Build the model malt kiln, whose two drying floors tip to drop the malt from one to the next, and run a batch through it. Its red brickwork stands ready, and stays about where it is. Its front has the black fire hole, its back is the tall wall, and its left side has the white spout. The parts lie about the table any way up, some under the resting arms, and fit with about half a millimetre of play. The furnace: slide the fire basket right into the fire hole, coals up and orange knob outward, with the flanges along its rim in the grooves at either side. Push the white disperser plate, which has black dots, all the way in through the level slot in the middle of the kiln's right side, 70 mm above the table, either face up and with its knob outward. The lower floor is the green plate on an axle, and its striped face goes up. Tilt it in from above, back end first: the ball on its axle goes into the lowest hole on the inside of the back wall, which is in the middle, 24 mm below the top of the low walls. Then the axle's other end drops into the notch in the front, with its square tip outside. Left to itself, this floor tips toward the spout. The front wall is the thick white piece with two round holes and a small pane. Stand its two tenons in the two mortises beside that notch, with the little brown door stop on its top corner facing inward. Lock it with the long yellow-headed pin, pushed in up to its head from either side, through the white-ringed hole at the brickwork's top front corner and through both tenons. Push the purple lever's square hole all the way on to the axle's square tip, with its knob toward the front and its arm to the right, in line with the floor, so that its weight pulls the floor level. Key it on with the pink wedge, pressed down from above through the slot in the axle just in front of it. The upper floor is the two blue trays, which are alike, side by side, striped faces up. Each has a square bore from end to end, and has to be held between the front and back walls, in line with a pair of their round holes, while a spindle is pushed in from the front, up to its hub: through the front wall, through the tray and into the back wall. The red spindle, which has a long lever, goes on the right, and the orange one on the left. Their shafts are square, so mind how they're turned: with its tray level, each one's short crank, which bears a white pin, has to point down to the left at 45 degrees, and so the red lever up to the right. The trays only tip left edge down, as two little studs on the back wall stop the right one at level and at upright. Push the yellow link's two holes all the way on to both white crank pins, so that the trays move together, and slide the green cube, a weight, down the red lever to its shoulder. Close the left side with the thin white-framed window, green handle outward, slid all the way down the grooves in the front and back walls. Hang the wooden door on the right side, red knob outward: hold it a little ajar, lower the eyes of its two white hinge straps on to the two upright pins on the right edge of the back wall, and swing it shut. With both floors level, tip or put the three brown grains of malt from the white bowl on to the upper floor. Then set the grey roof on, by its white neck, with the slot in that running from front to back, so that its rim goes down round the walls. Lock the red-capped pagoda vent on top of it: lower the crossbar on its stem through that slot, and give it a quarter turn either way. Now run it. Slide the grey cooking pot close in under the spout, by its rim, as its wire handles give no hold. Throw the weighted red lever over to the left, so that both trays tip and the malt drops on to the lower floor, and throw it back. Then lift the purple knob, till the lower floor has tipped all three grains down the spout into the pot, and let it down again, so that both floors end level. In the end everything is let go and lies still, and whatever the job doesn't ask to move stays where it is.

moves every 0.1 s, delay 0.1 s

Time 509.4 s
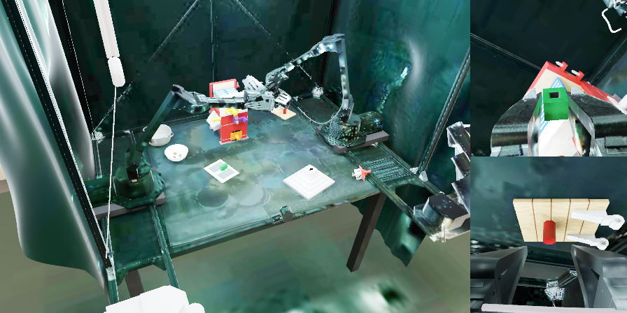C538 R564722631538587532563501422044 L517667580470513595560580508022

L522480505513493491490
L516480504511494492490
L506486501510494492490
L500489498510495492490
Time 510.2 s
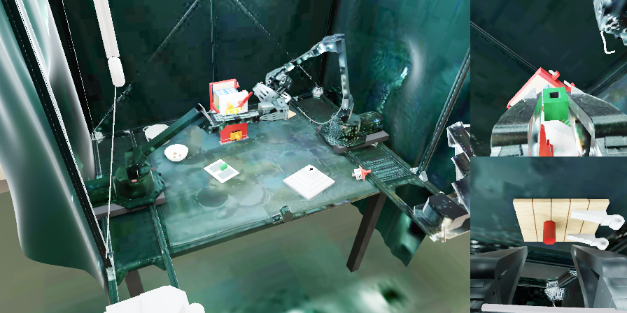C538 R564722631538587532563501422044 L523673581461503592562574525022

L491479496504500495490
L491476495504500494490
L491476496504500494490
L493474497504500494490
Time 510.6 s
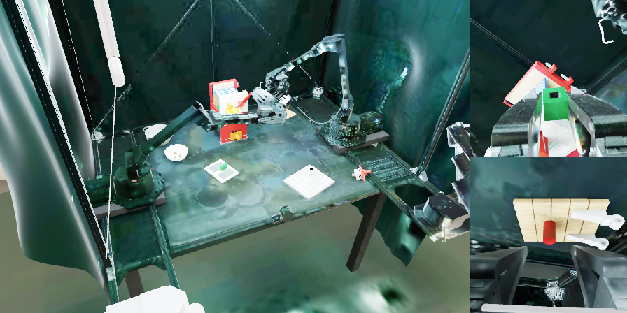C538 R564722631538587532563501422044 L522676580461502592562575525022

L495472497504500493490
L496472499504500493490
L496472499504500493490
L496471499504500494490
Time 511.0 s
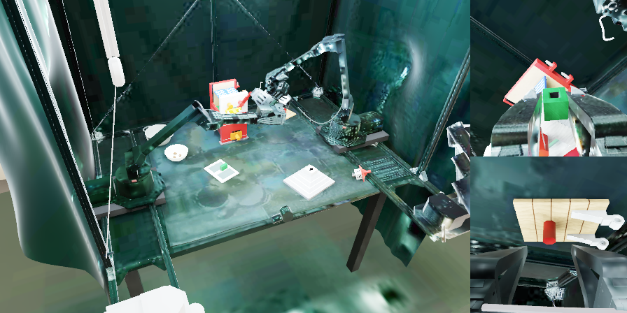C538 R564722631538587532563501422044 L521676580461502592562575525022

L496471499504500494490
L497477499503500495490
L499487499502500497490
L500493499
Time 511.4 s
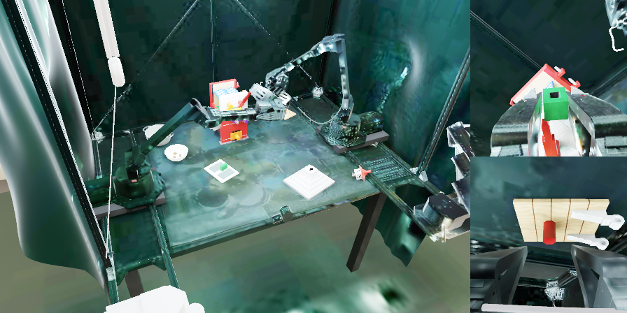C538 R564722631538587532563501422044 L520670580461501592565571527022

L500497500
L500497500
L501498500
hold
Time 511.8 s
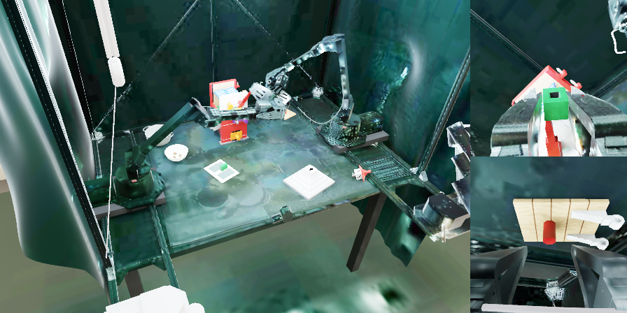C538 R564722631538587532563501422044 L520669580461501592566570527022

hold
hold
hold
L498499497501501496490
L495496496503501492490
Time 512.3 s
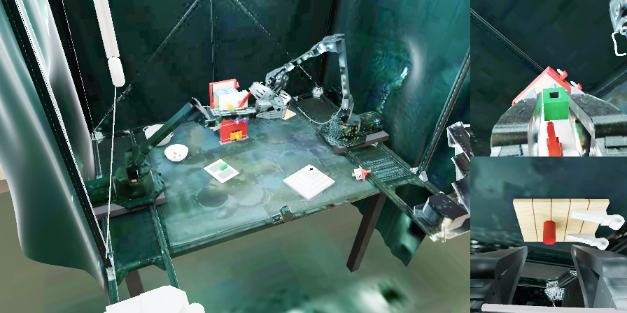C538 R564722631538587532563501422044 L520668580461501592567569528022

L496496496503501494490
L498499498
L499503499
L499503500
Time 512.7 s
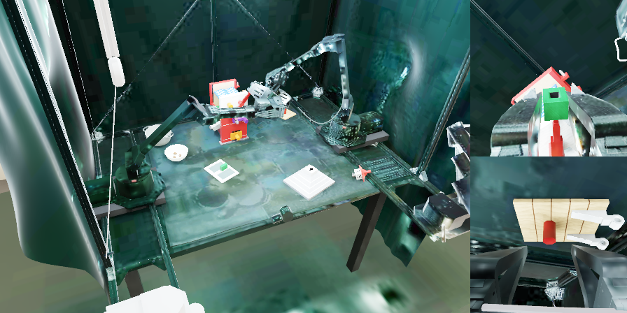C538 R564722631538587532563501422044 L519667579462501592571564529022

hold
hold
hold
hold
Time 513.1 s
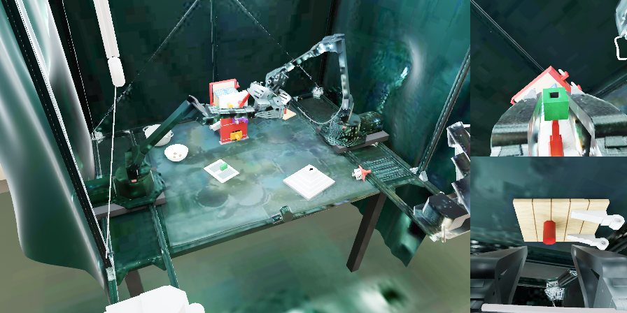C538 R564722631538587532563501422044 L519667578462501592571564529022

hold
hold
L499502500
L497503499499499499490
L496503499
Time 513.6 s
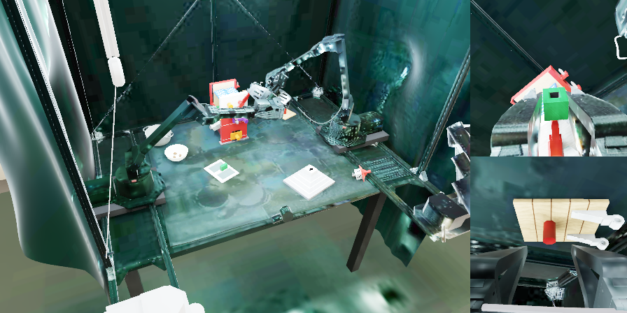C538 R564722631538587532563501422044 L519668578462501592571564529022

L497505499
L497504499
L498502500
hold
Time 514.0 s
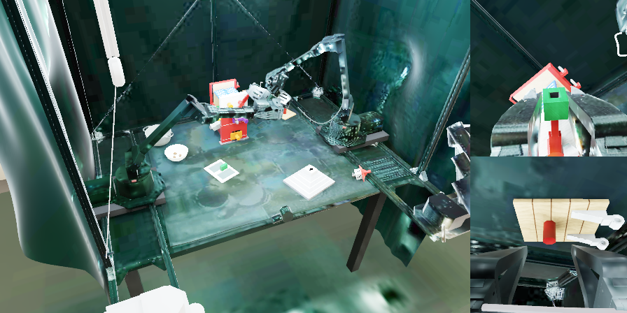C538 R564722631538587532563501422044 L518669578462501592571564529022

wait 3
L499501500
L498502500
L498502499
L498502499
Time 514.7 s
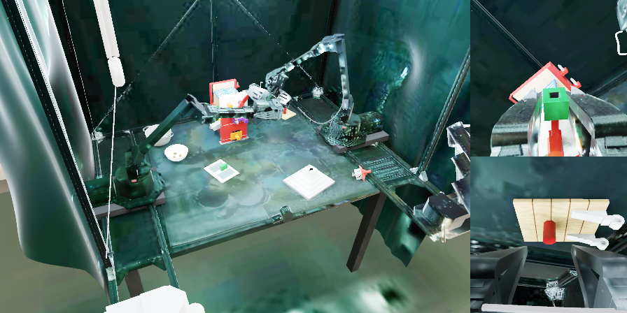C538 R564722631538587532563501422044 L518669578461502592571564529022

L498502499
L498503499
L498503499
L498503499
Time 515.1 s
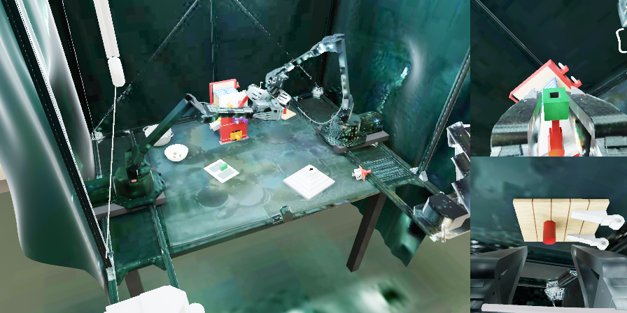C538 R564722631538587532563501422044 L517670578461502592571564529022

L497503499
L498503500
L497504499
L495506499
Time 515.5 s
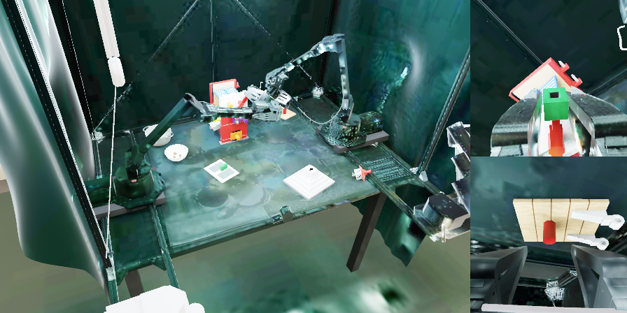C538 R564722631538587532563501422044 L516671577461502592572564529022

L496506499
L496506499
L496507499
L496506499
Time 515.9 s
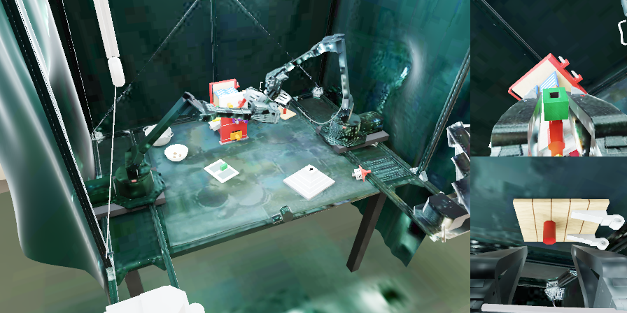C538 R564722631538587532563501422044 L515673577461502592572563529022

L496505500
L496505499
L497504499
L498504500
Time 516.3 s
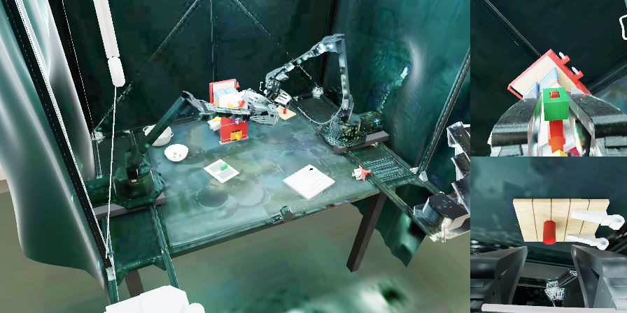C538 R564722631538587532563501422044 L514674576461502592572563529022

L499504500
L499503500
L499502501
hold
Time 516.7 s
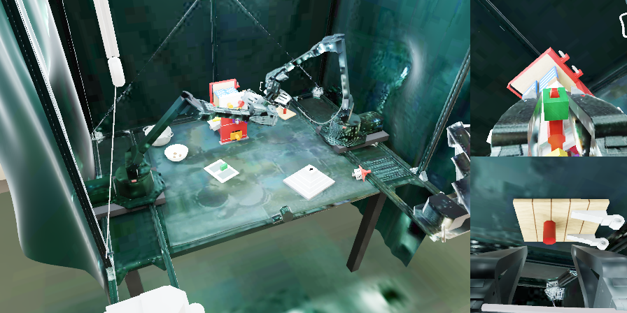C538 R564722631538587532563501422044 L513675576461502592572564529022

hold
L501503501499500504490
L502504501498500507490
L502504501497500510490
L503506502496500511490
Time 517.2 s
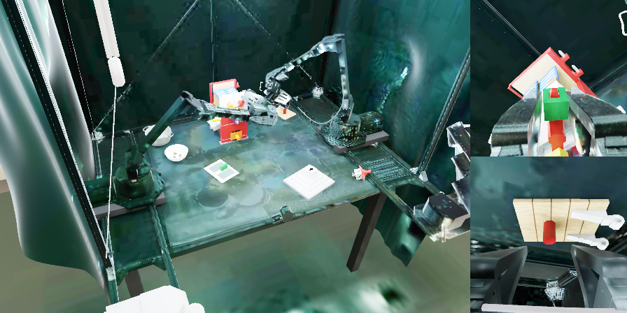C538 R564722631538587532563501422044 L514675576462502592569567527022

L500500500500500500490
L500500500500500500490
hold
hold
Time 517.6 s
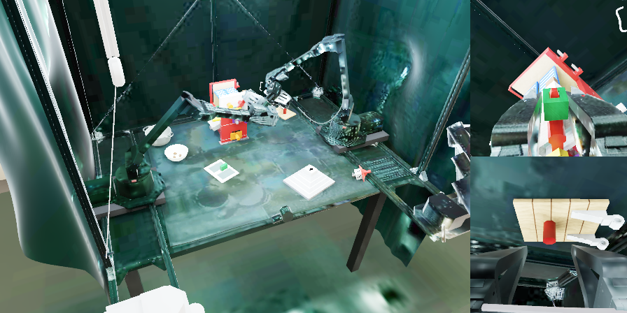C538 R564722631538587532563501422044 L514675576462502592568569526022

hold
hold
hold
hold
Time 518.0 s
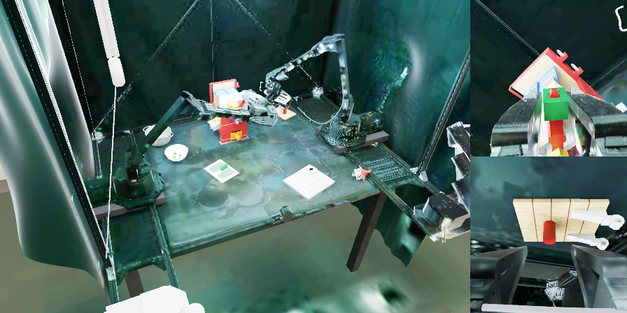C538 R564722631538587532563501422044 L514675576462502592567570526022

L500500500500500500534
L501500501500500500534
L501500501500500500527
L500500501500500500508
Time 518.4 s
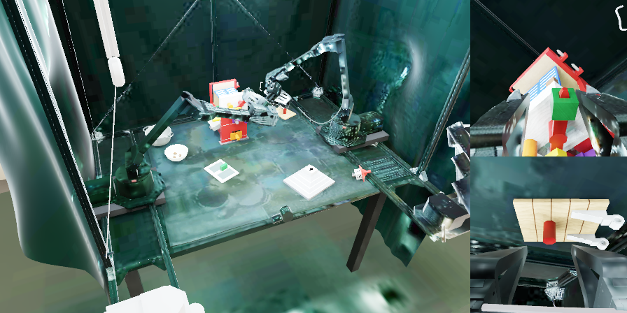C538 R564722631538587532563501422044 L514675576462502592566570526053

L503501494
L506500486
L512500473499501500500
L517502463497503500500
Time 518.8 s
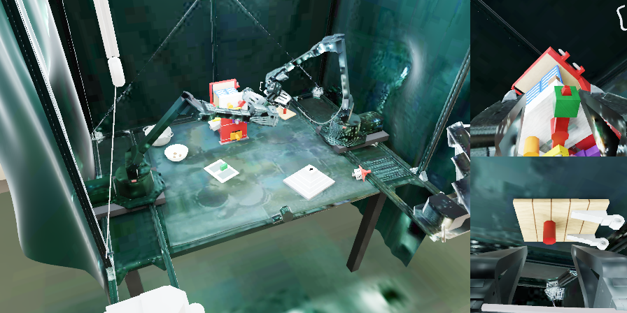C538 R564722631538587532563501422044 L515674573461502592566570526054

L515503469497503500500
L512504468494505501500
L509503466491506502500
L509502461489507503500
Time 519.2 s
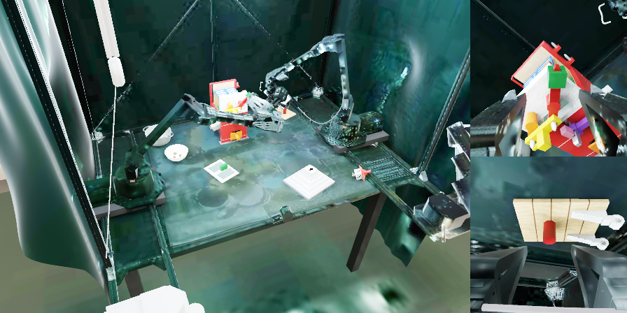C538 R564722631538587532563501422044 L519675561466508594567572519054

L508501471493506502500
L506502470493507502500
L504504467491507503500
L504503461489508504500
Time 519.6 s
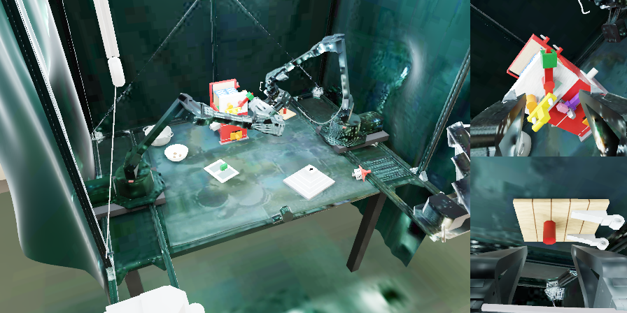C538 R564722631538587532563501422044 L521675550472516595566575506054

L504503470493506503500
L503503470493507503500
L500505467491508504500
L500504461490509504500
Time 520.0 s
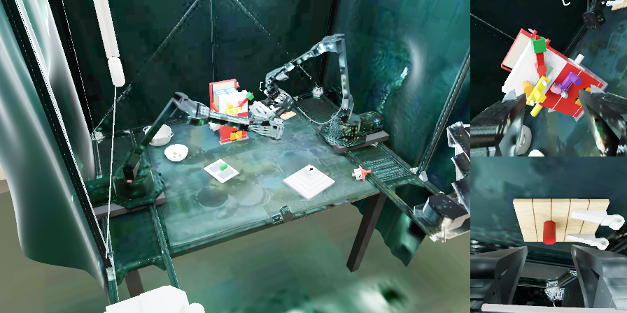C538 R564722631538587532563501422044 L522675539479524595563578494054

L501504469493507503500
L499505469493507503500
L496506467491507505500
L496505461490509505500
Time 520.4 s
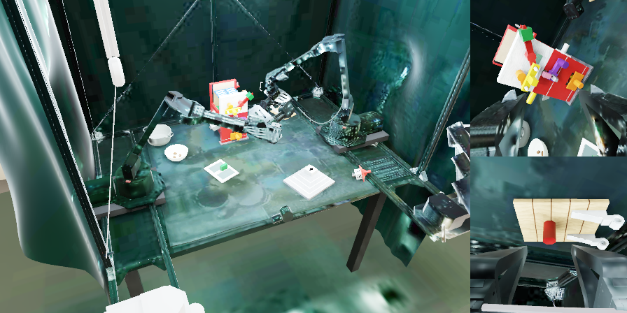C538 R564722631538587532563501422044 L522676528486533593559579481054

L498505470493507504500
L496506470494507504500
L492507468492508505500
L491507461491510506500
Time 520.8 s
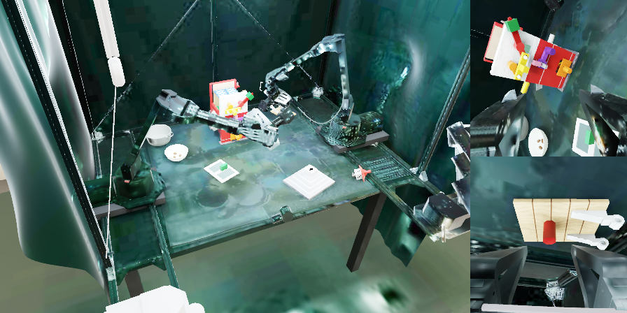C538 R564722631538587532563501422044 L521676517493541591553579469054

L490507457490511506500
L488508457490511507500
L487508460491510507500
L485509461491511507500
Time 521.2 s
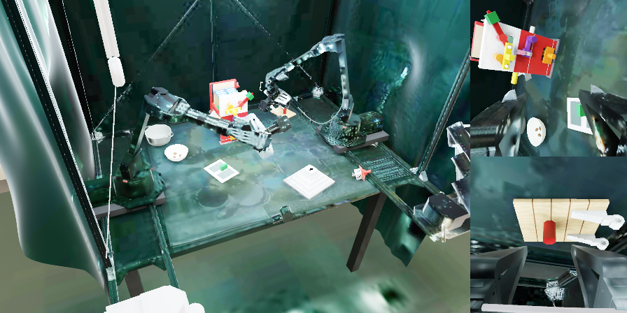C538 R564722631538587532563501422044 L517677502501551586543577453054

L483509461491511507500
L483509462492511507500
L481509462492511508500
L479509463492511508500
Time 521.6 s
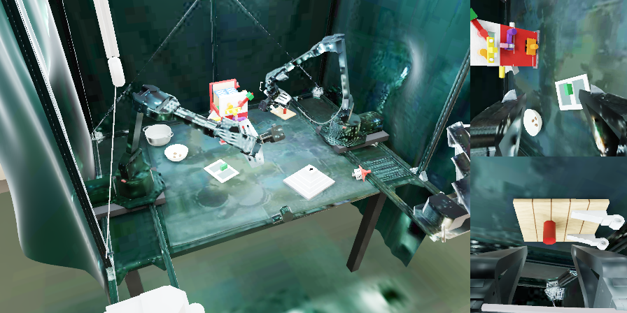C538 R564722631538587532563501422044 L511678489508560580530575441054

L479510465492510508500
L478510466492510508500
L476511466492511508500
L476511467493511508500
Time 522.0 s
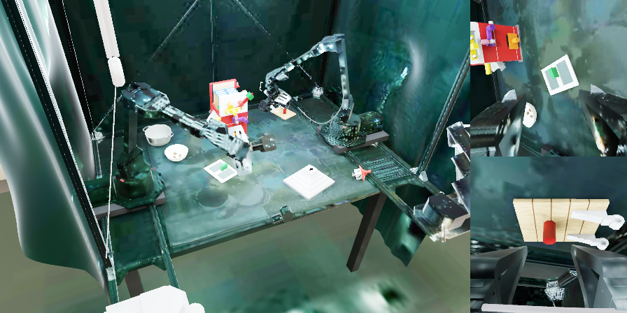C538 R564722631538587532563501422044 L504679478512569572517570430054

L474511468493511509500
L472511469493512509500
L473510471493511508500
L471513472492510510500
